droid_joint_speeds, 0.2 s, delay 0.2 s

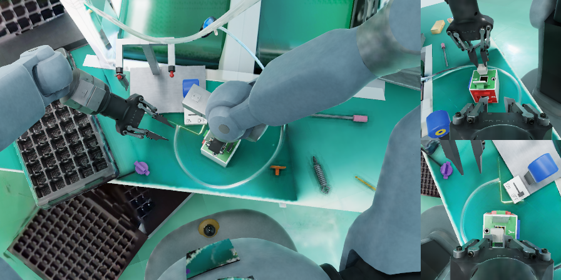R joints -119 -66 65 122 143 -28 28, 318 -98 126, 1 5 -100, 65 -76 -3, 17. L joints 134 69 -62 -80 -62 -42 50, 375 9 150, -46 -59 -66, -69 71 -15, 29. Camera 154 -17 1129, 17 -6 -98, -33 -94 0

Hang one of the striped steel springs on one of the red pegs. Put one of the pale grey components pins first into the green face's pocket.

[-0.01, -0.10, -0.02, -0.03, 0.09, 0.03, 0.04, 0.98, 0.17, 0.22, -0.10, 0.40, -0.28, 0.07, 0.56, 0.72]
